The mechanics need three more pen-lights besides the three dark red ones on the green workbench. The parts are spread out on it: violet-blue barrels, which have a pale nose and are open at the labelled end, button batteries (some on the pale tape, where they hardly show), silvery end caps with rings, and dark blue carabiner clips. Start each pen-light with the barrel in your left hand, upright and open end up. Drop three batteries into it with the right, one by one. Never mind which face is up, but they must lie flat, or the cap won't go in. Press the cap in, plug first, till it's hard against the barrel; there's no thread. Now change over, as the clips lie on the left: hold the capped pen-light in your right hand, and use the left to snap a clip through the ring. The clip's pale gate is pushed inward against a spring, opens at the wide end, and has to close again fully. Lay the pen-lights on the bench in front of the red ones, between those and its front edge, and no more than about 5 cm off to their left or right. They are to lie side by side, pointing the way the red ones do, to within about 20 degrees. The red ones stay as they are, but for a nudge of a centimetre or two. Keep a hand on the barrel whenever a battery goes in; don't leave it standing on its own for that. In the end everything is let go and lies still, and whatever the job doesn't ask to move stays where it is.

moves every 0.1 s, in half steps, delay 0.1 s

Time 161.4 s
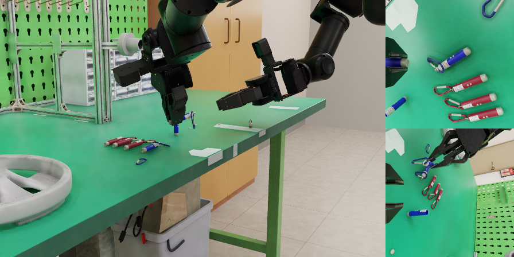C512 R519552562408531474478516596026e621480616 L490558532504594535446473580013e511478434

R501500521499530479500 L502512492478470495500
R498494523501532483500 L500510493476470496500
R499498522503532482500 L497506495477472498500e509532546
R498498515500530481500 L491504496477472498500e512532549
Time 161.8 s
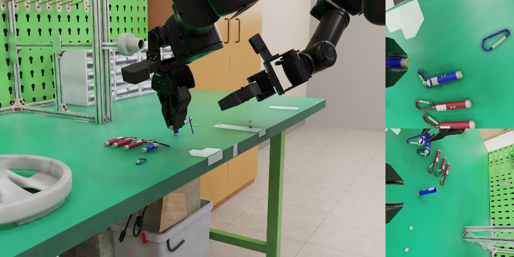C512 R520554568411545497505516599026e621479617 L489560530501598518428488569013e512483441

R495496515500530481500 L499514491478468495500
R494496518500530481500 L492524484483476496500
R493496516501530483500 L483530480487484498500
R496496517501530483500e479512485 L479534473493492500500
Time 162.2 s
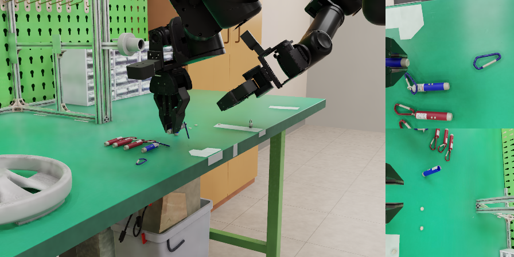C512 R520555572421559518531513594026e617479615 L488564527502600505416499555013e514487449

R497498514500530481500e478514483 L484532477
R498502515497532480500 L487532471
R496502517497528483500 L488528470
R495500510498516489500 L492518479
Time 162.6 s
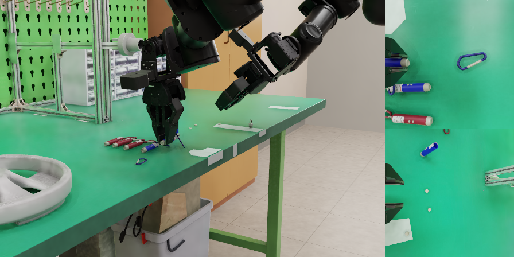C512 R521556576437570534553507585026e612481612 L484569522502600503416500554013e514488448

R495502515495516489500 L492514484
R498504520493520485500 L492514484
R494498520495518489500 L493514481e510512489
R495500515495514491500 L495512484e511514491
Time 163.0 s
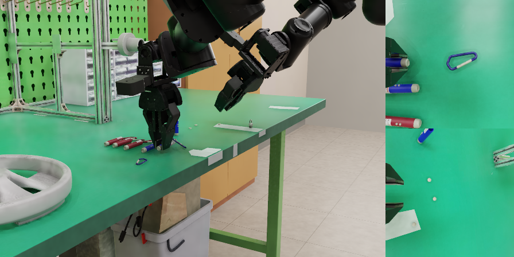C512 R521557579449577538564504577026e609481611 L482571520502600503416500554013e515488447

R497502514493514493500 L499512487
R498502515492514491500 L500510488
R499502517492512491500 L497508488
R497500514496508493500 L498508489
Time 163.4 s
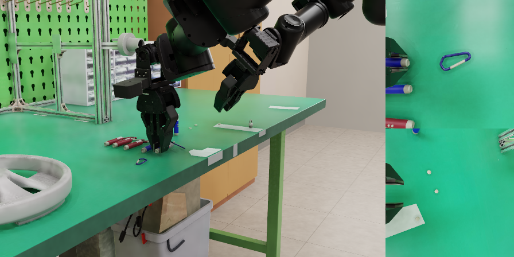C512 R521558581458583538571504570026e607481610 L481572518502600503415500553013e516490445

R495498510 L499506494
R496498505 L500504496
R499498503 L501504494
R498498501 L502504496
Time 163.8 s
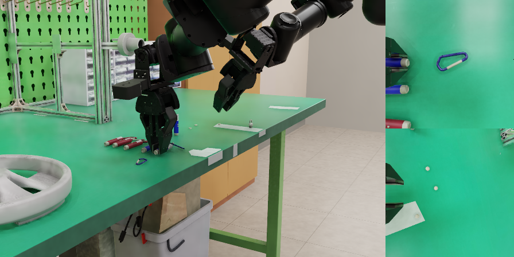C512 R521558583461584538573503568026e606481610 L481573517502600503415500553013e516490445

R498498501 L502504496
R498498501
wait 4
L500502500500500500514
L500502500500500500506
hold
hold
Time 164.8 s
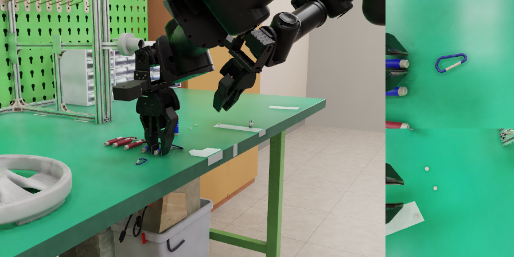C512 R521558583461584538573503568026e606481610 L481573517502600503415500553021e516490445

hold
hold
hold
L500472500
L500446500
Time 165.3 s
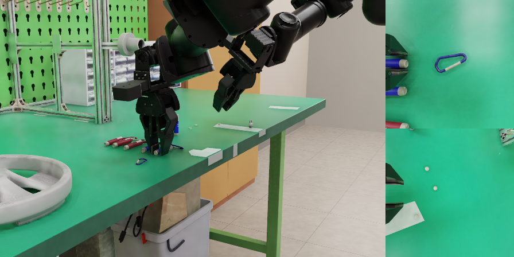C512 R521558583461584538573503568026e606481610 L482573516502600503415501553020e516489444

L492426502498508504510
L490420506497518507510
L490430506497518507507
L492460502499552506500
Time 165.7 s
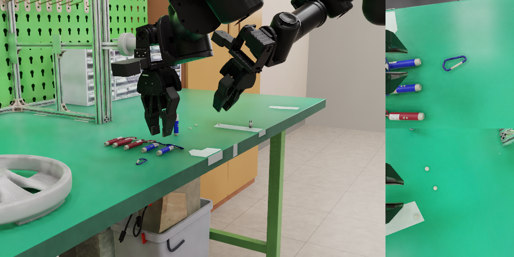C512 R521558583461584538573503568026e606480610 L482561516502600500419501559028e513484442

L495484503501588502500e475446475
Re490486504 L490494495499596503500e474444485
Re490484504 L481490493500596504500
L485492495499596503500
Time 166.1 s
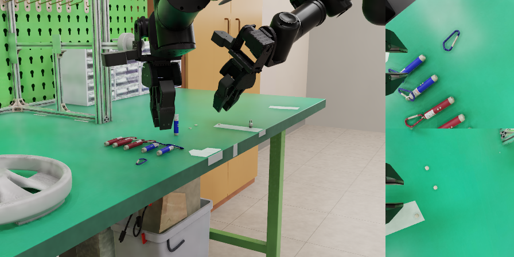C512 R521558583461584538574503568026e606480610 L483558517501600501469500595029e509476439

L483492496499596503500
R504510510490508495500 L493494519505564516500
R504516521478518488500 L499498536514528527500
R500514535477522486500 L517504543518520526500
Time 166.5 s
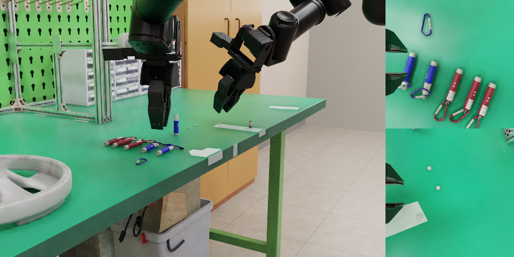C512 R521559583465587535576504565026e605479611 L481558519493600504523498597029e506471442

R499514536479522485500 L522510536517518527500
R500516535479522485500 L525512536516516526500
R498514534479522485500 L528512537516518526500
R498516532479520485500 L525512536516518526500
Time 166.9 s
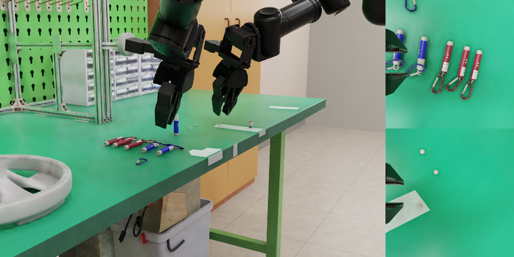C512 R522563589481595523585505552026e605478611 L483558528473594519537492593029e508474439

R497514533477520486500 L526514535516518526500
R497514533477522486500 L526514535516518526500
R497514533479522485500 L529514536517518525500
R497524525483518487500 L528514537517516525500
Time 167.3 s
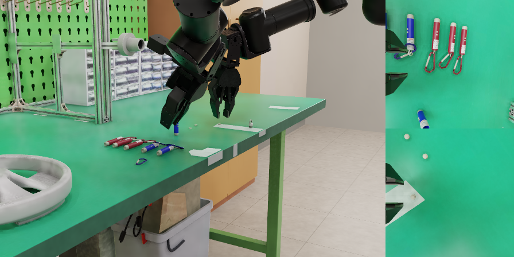C512 R522567594495600507592502539026e603478610 L486560536457583535551490586029e510478438

R498532523488514491500 L529516536516516526500e509522511
R499530510494508494500 L530516538516518526500e510524513
R499524506 L528514537516518526500
R499512498 L522516536516516526500
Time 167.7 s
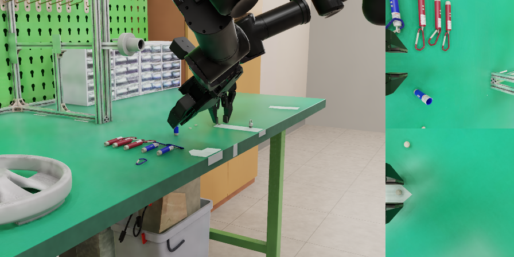C512 R522572598501600500595499531026e599479607 L489561545447567551563491577029e512483439

R501506502 L523518533515516524500
R501502502 L518516517507510512500
L514514515506508510500
L509504523509510515500
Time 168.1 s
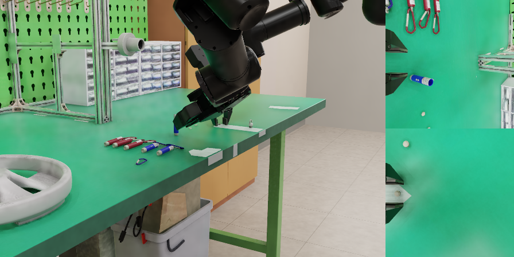C512 R522573597501600500595499531026e599480606 L492562551443554562571494570029e515488442

L515510517507508512500
L512510512506506510500
L510508513506506510500
L510508513505506509500
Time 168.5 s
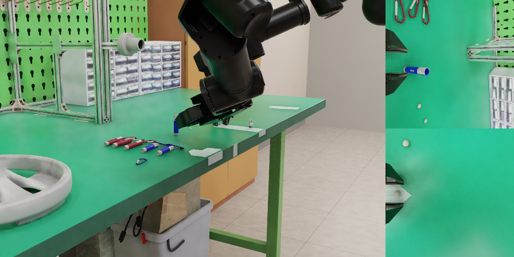C512 R522573597501600500595499531026e599479606 L494563555442544569576498565029e517491444

L510506513505506509500
L508506514505506509500
L507506507503504505500
L504504502
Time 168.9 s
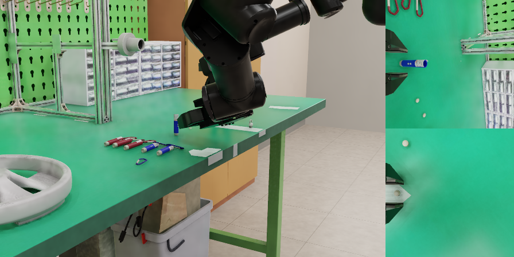C512 R522573598501600500595499531026e599479606 L495564558442538572578500562029e519493446

hold
hold
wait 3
L495512510
L484524519
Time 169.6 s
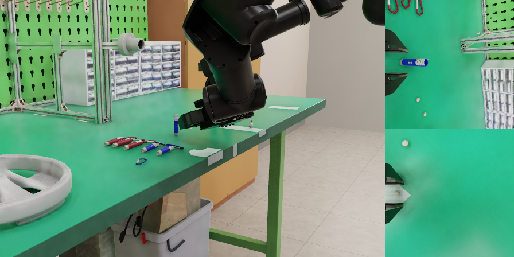C512 R522573598501600500595499531026e599479606 L495564558443537573579500562029e519494447

L478526525
L475524527
L478516525
L478508521
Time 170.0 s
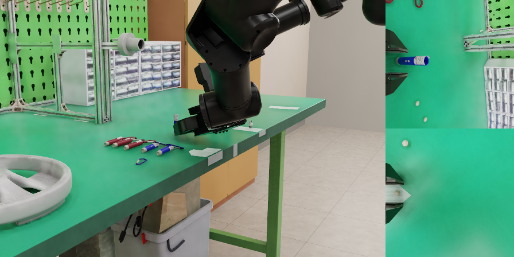C512 R522573598501600500595499531026e599479606 L491570563443538573579500561029e521497453

L483504515
L487500513
R500500500500500500474 L491498508500498500471
R500500500500500500474 L495498503500498500471
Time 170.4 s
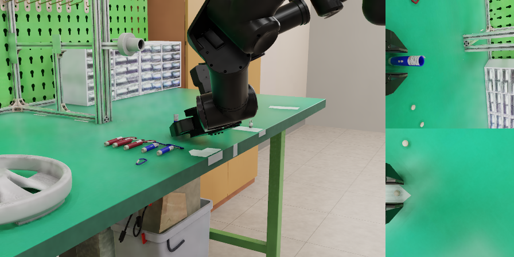C512 R522573598501600500595499531021e599479606 L489571566443538573579500562023e522498456

R500500500500500500485 L496498500500498500483
R500500500500500500494 L496498500500500500488
R500500500500500500494 L496498500500500500488
R500500500500500500494 L496498500500500500488
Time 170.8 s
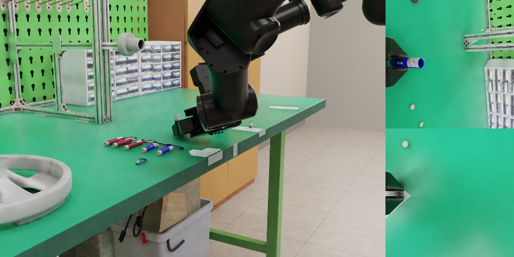C512 R522573598501600500595499531007e599479606 L489571566443538573579500562013e522498456

R499472494 L503472493500502500490
R498444489 L510448487500506500490
R488438470 L523450476501514502490
R483448454 L536468466502520503490
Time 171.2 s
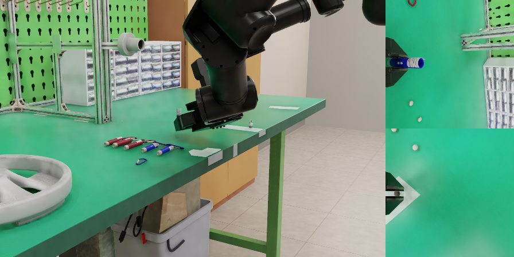C512 R522567595502600500595498531007e600478608 L491566564445538574580500559013e520495452

R483456438 L542484458500520500490
R481458434 L540486459500518500490
R481458432 L540482461501520502490
R482460433 L541486460500520500490
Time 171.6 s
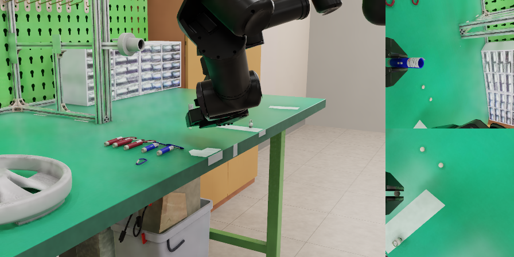C512 R520559584502600500595498530007e598477607 L500562556456538581588500547013e517490442

R487474459 L520490476500510500490
R487474459 L516490483502508499490
R485466448 L523486481503512501490
R480458430e467480485 L525490473501514502490
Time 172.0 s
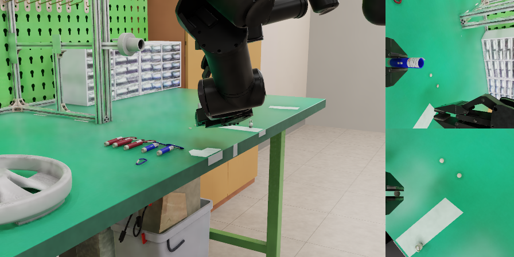C512 R519554574502600500595498530007e595476605 L506561551464538585592500539013e516487436

R485474457e477476493 L516492483500508500490
R486474462 L508492490500504500490
R486468450 L511490491501506502490
R484464432 L513492487501508502490
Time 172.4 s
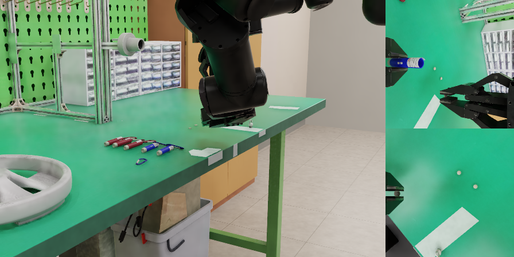C512 R516549565501600500595498530007e590474602 L510560547469538587594500534013e516485432

R483472435 L506494491
R485480441 L499494498
R487486449e472484477 L499494503
R490490469e480482487 L499494503
